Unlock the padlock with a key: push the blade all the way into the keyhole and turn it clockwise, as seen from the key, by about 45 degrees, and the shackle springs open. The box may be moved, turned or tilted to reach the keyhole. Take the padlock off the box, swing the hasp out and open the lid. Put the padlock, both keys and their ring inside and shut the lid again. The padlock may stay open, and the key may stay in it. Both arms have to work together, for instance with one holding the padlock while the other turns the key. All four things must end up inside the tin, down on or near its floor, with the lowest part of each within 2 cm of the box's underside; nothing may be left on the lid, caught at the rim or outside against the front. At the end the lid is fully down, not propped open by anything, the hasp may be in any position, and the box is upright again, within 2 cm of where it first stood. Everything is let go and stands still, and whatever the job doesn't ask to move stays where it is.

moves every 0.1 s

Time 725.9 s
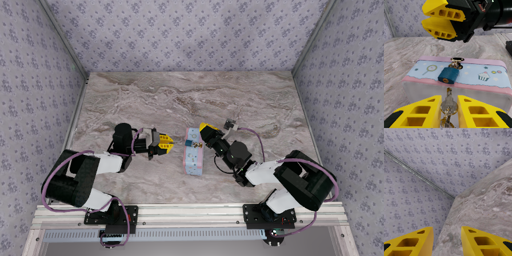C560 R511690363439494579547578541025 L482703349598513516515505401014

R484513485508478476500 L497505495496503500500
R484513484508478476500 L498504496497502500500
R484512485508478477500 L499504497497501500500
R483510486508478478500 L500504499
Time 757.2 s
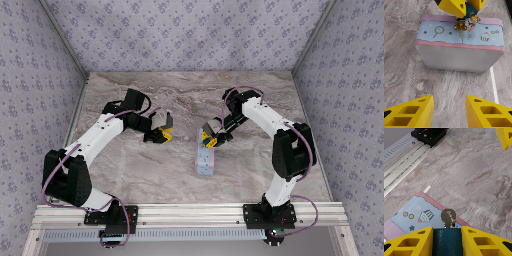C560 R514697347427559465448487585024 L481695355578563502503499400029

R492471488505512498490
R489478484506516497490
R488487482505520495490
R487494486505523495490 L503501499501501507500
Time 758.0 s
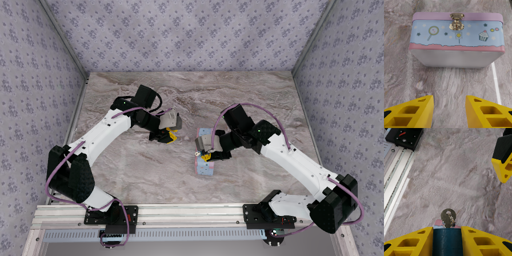C560 R510687330428569498477479595024 L487695354567574499497502400029

R486504502510530497490 L526509496503499529500
R486505504511530498490 L530510497503498529500
R487505505512530498490 L531510498504497528500
R489501511511526500490 L520508501504496522500
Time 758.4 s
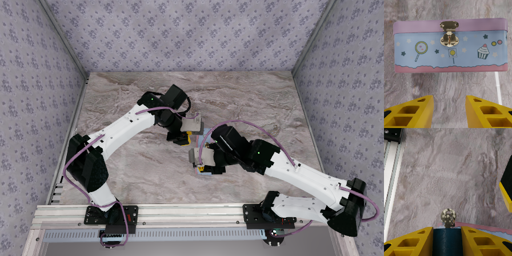C560 R507691324435575516493474596024 L500697351547588498492502400029

R489502512512525501490 L519507500505495521500
R489504511512525502490 L521506499505496522500
R489504508512523503490 L523504501505497520500
R488505506512522504490 L522507498504498518500
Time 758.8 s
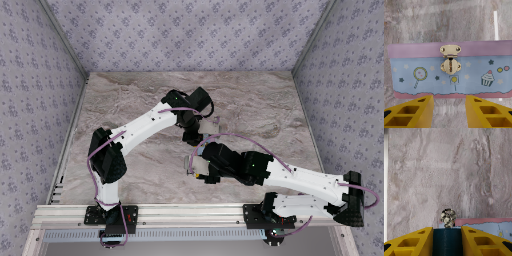C560 R506694321443576531507467594024 L510699351533595500491503400029

R488505508512523504490 L513510498503497517500
R487506507511521504490 L509509499503497516500
R488505508510518504490 L507507499503497513500
R490504509509517504490 L502507499503498511494
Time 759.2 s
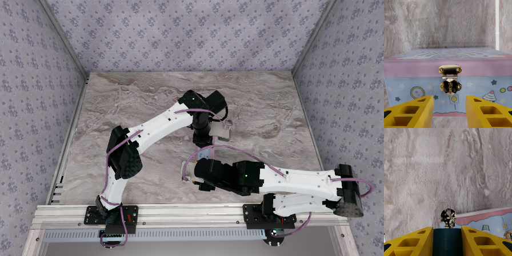C560 R504698319450575543519461590024 L516702350522598500492501400028

R490503508509516504490 L499506499503498510494
R489504506509514504490 L498506500503499508500
R489503505508513504490 L500506501503499507500
R490502505508512505490 L500507500503500507500
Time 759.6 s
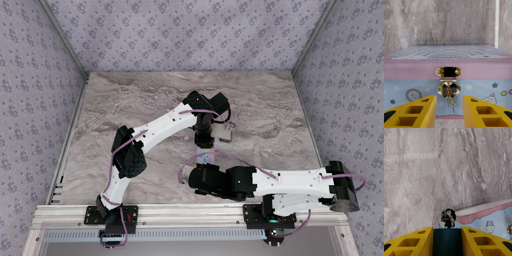C560 R504700318455574550526457587024 L516703350517598499493500400024

R490502504508511504490 L502506501503500506500
R490501504508510504490 L502506500503500506500
R491500505507509504490 L501504500503500505500
R492497506507507504490 L500502500503500505500
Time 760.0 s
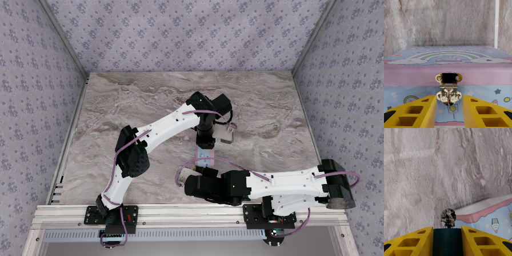C560 R503702317459573554530455584024 L517705350515599498492500400024

R492495507506505505490 L499500501503500504500
R492494506506504504490 L499500501503500504500
R492495506506503504490 L498501500503500504500
R492495506506503504490 L499501501503500504500
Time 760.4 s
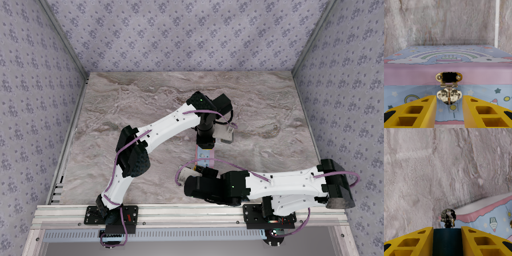C560 R503702318459572556533454582024 L517705350514599499492500400024

R492495505505503504490 L499501500503500503500
R494496503503502503490 L499501501502500502500
R496497502502501502490
R498498501
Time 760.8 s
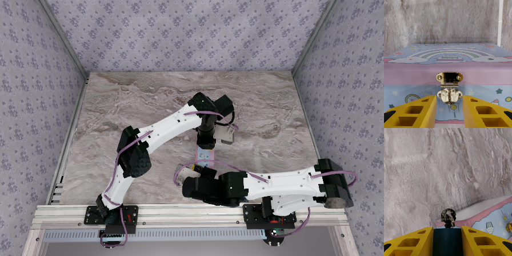C560 R501701319459569560536452580024 L516705350512599501492502400024

hold
hold
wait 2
L498503501500499501500
L496505502499498501500
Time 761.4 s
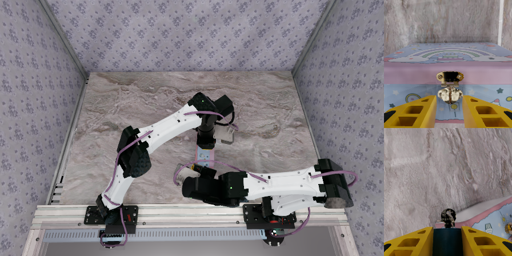C560 R501701319458568560536452580024 L516705350512599501493502400024

L496506502
L496508502
L496510500498499502500
L496511501
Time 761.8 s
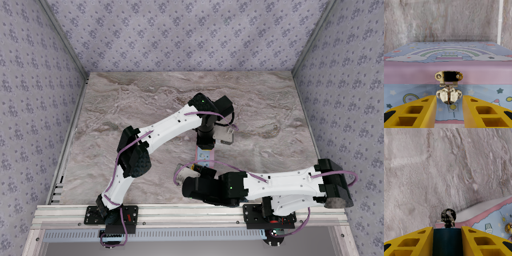C560 R501701319458568560536452580024 L516706350511599501493502400024

L498510502
L498511501
L498512502498499502500
L498511502
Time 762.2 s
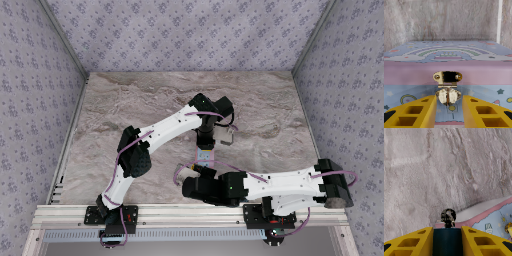C560 R501701319458568560536452580024 L516707350510600500493501400024

L499509502
L499506502
L499505502
L499505502
L499505502
L499505502
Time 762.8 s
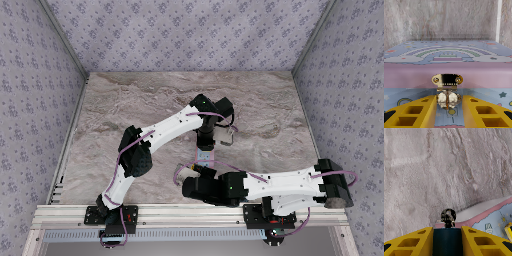C560 R501701319458568560536452580024 L515708350509600499493500400024

L499504502
L500502502
L501502502
L501502501
L500502501
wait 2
L500501500500500500495
L500502500500500500495
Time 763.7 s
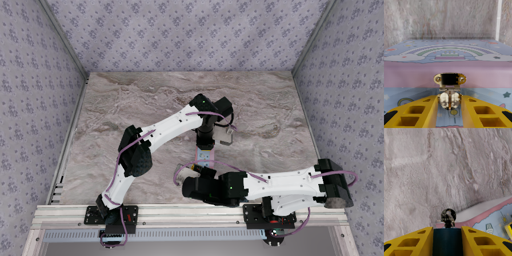C560 R501701319458568560536452580024 L515709351509600499494500400020

L500502499500500500495
L500502499500500501495
L500502499500500501495
L500502499500500501495
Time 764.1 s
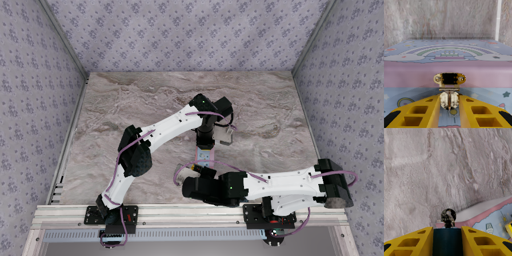C560 R501701319458568560536452580024 L515709350509600499494499400017

hold
hold
L500502499500500501508
hold
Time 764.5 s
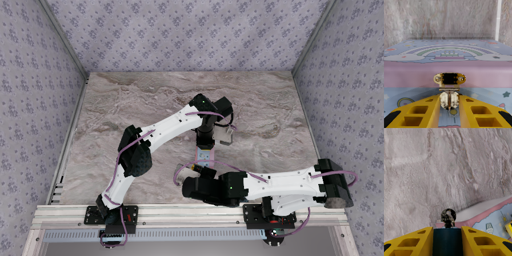C560 R501701319458569560536452580024 L515709350509600499494499400017

hold
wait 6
L496499501500500496500
L492498501500500493500
L483497501499500486500
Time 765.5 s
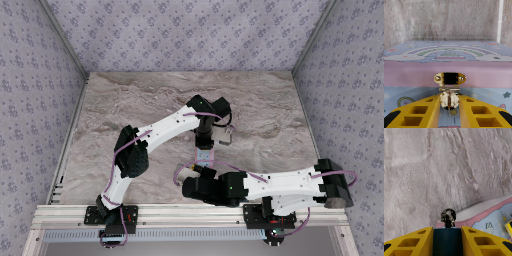C560 R501701319458569560536452580024 L514708351514599501495501400017

L477495502498501481500
L472495502497502478500
L472497502497504477500
L473498501498504477500
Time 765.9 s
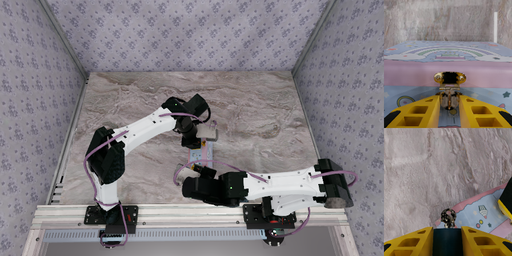C560 R501701319458569560536452580024 L506708351536593499498499400017

L473499501499505476500
L473501501500505476500
L473502501500505476500
L470504501501505476500
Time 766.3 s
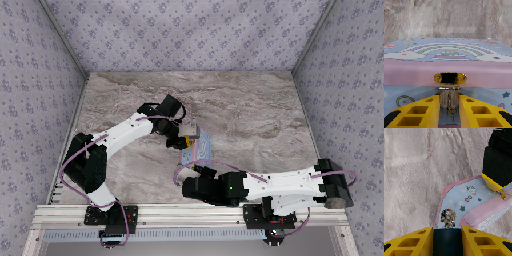C560 R501701319458569560536452580024 L496709352559581497500496400018

L468504501502506476500
L467504500504506475500
L472493500506507470500
L480479505510508464500
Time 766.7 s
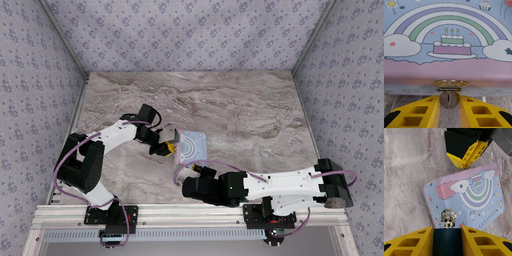C560 R501701319458569560536452580024 L480722350569572493504486401017

L483473508513508461500
L488475508514508461500
L491482506512508462500
L492486504511507464500
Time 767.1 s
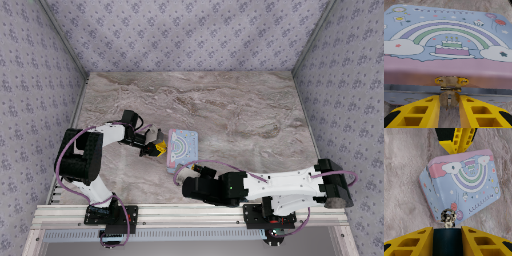C560 R501701319458569560536452580024 L472724352586550494500488401017

L490488504511505465500
L486490504511504468500
L483491503511503471500
L479493504511503487500
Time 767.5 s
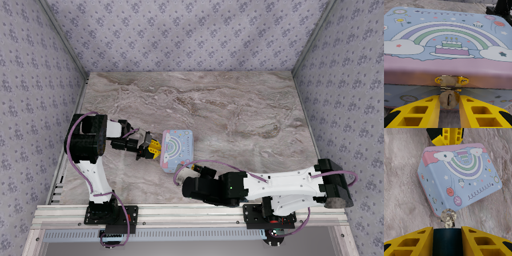C560 R501701319458569560536452580024 L467729352597525493496489401017

L476498504512502502500
L481494503512503514500
L486493505511504519500
L489493505511504526500
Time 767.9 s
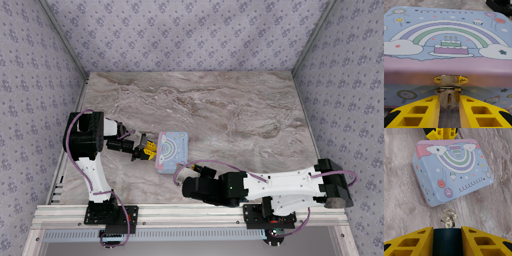C560 R501701319458569560536452580024 L463731352595531493496492400017

L490494505510503529500
L492494506509502530500
L494494507508502529500
L494493506507501529500
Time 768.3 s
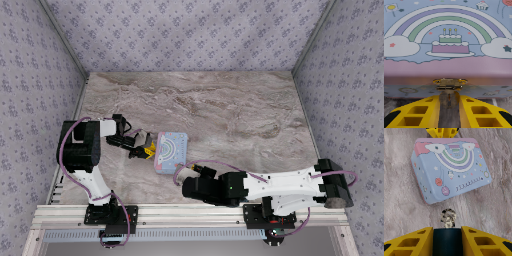C560 R501701319458569560536452580024 L460730352582557493495495400017

L494491506507501529500
L495482506507501530500
L495473507507501531500
L498460506507501530500
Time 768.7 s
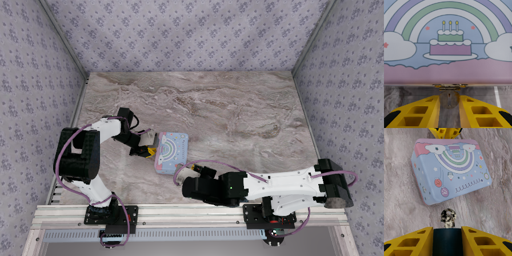C560 R501701319458569560536452580024 L460729352561579492493496400017

L502449505506500528500
L509438503506499525500
L515433501506498523500
L520435497505498521500
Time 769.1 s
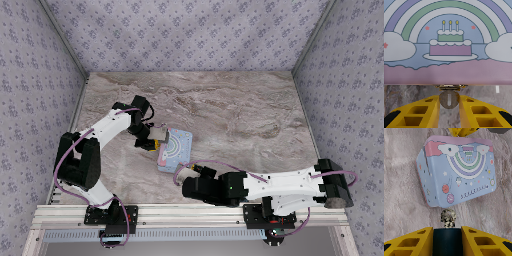C560 R501701319458569560536452580024 L465718354537593494491497400017

L522437494505497519500
L526443492504497518500
L529450492503496518500
L526462493502496515500
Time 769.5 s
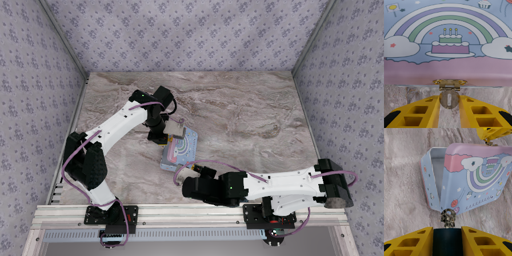C560 R501701319458569560536452580024 L476705354518598498491499400017

L520469493501496511500
L512472492501497508500
L509473493501498506500
L509474493501499503500
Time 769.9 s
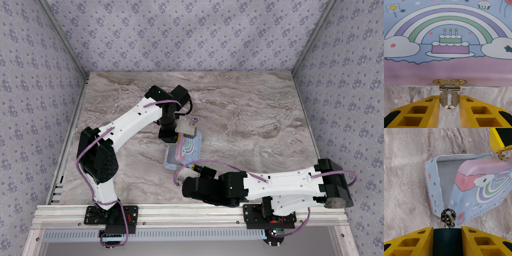C560 R501701319458569560536452580024 L482703354508600498494498400017

L508475493501500502500
L507476493
L507476493502501500500
L508477493502501500500
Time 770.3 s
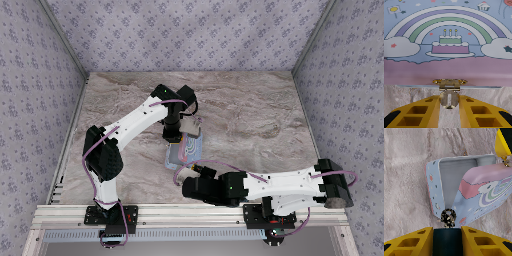C560 R501701319458569560536452580024 L485702354504600498495498400017

L509477493
L507478494
L504479494
L502479495
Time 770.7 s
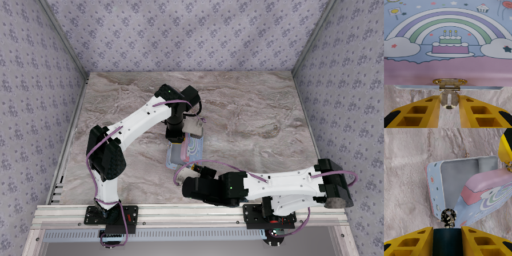C560 R501701319458569560536452580024 L487701353503600498496499400017

L501479495
L502479495501502498500
L502479495501502498500
L501482495501502498500
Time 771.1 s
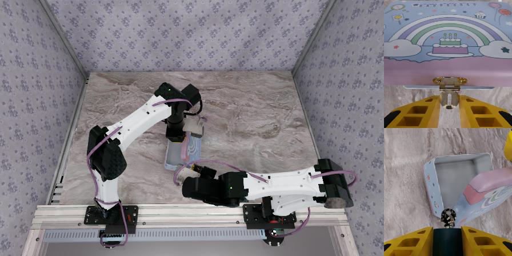C560 R501701319458569560536452580024 L487698353503600499495499400017

L499488496
L499493496
L500494497
L500494498
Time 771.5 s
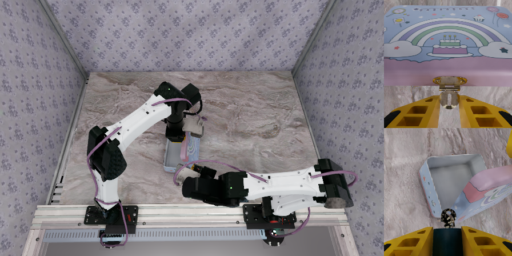C560 R501701319458569560536452580024 L487698353503600498495499400017

L501494498
L501494498
L501494499
L501495499
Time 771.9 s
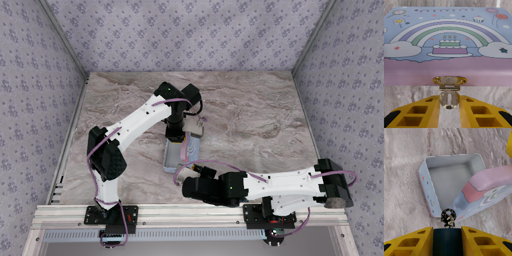C560 R501701319458569560536452580024 L487697352503600498495498400017

L501495500
L501496501
L501498501
L501500502
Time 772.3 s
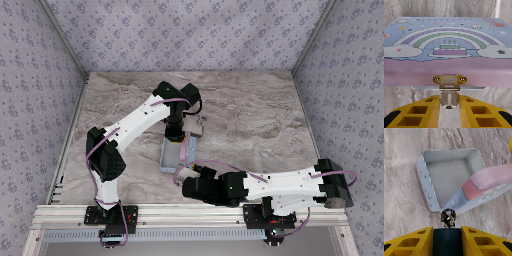C560 R501701319458569560536452580024 L487696352504600499494499400017

hold
hold
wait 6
R488502492496500495490
R476503483492500490490
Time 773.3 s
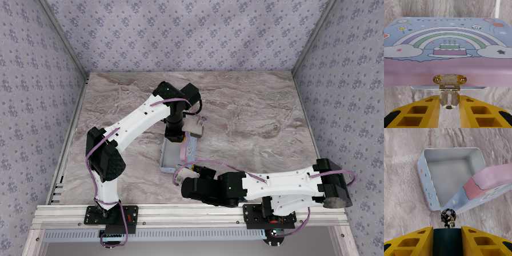C560 R500702318461571559534451581024 L487696352504600499494499400017

R473502482492500490490
R472500483489502490490 L501500501501500499515
R476502487487503487490 L501500501501500499515
R473504493485503483490 L499495501500499494509
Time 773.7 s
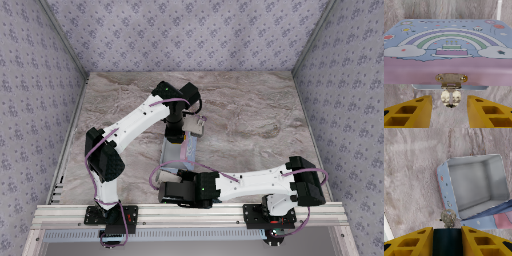C560 R488702313469580552527455585024 L488695352506600500494501400032

R476507498484503481490 L496492502498499490500
R484509509483502479490 L495489501497499486500
R491510520483503478490 L493489500497499485500
R497511529484501478490 L496490498496501484500
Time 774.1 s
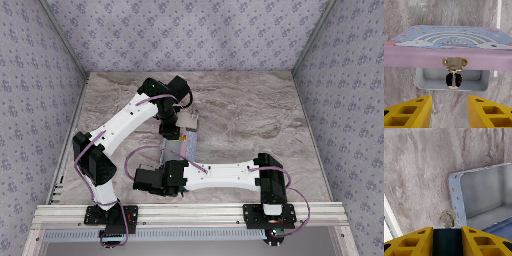C560 R477703317483590540524464590024 L486689353520598501496502400032

R500512533484499477490 L499491497496502483500
R507511521487498482490 L501497499496501488500
R510512516489498485490 L501502513496500490500
R514513511491497487490 L502505527496498491500
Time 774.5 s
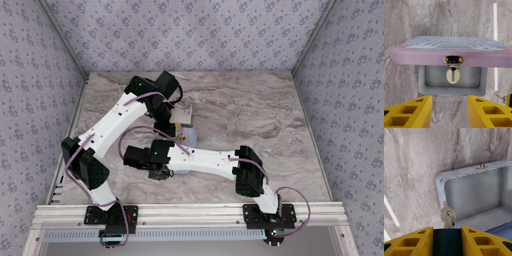C560 R475706326496595531520470593024 L485684354534594501496502400032

R508513513492498489490 L501506537496497491500
R506511511493499492490 L504508532497498493500
R508512511495500493490 L506511527496499494500
R509511508496499494490 L506511523495499495500
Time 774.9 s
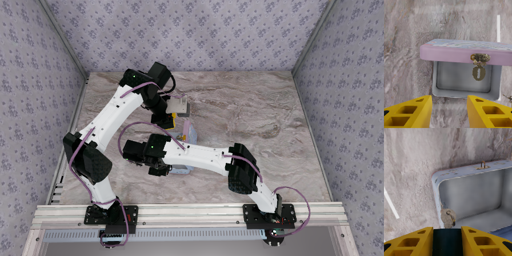C560 R475708330500596528517472595024 L484683362541591502499503400032

R507511507496499496490 L505510525496499495500
R507512507496500496490 L503512523495499496500
R507513507496501496490 L503513519495499496500
R506514506497501496490 L503513516495499497500
